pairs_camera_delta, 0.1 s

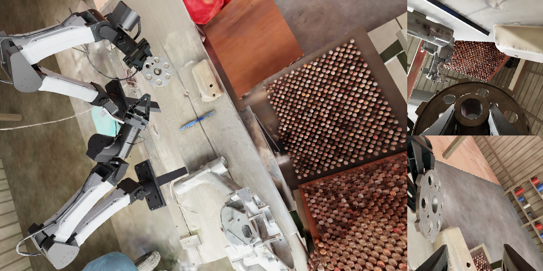R -177 -114 630, 44 -90 -1, 33 17 -93, 44. L -165 -223 700, 75 66 7, 65 -75 9, 26. Camera 704, -40 5 -91

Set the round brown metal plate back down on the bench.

R: position x=-1 y=-2 z=+7 rotation rx=-0.1 ry=-0.1 rz=+0.2 grip=+1 | L: position x=+0 y=+0 z=+0 rotation rx=+0.0 ry=+0.0 rz=+0.0 grip=-26
